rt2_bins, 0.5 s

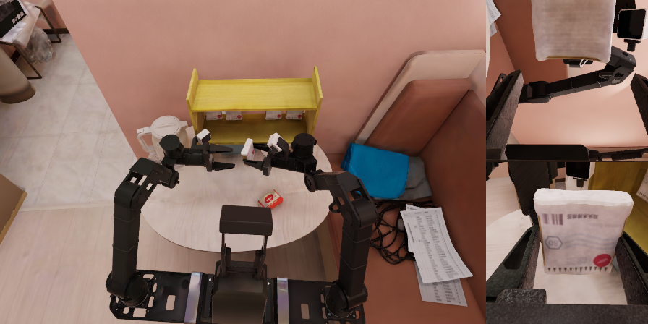R 385 -32 241, 31 94 -13, 95 -31 2, 62. L 358 30 244, -1 -100 1, -6 1 100, 94. Camera -182 -47 1010, 57 4 -82, 4 -100 -2

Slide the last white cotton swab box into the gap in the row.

0 148 124 123 117 131 54 201 128 127 128 128 128 128 13
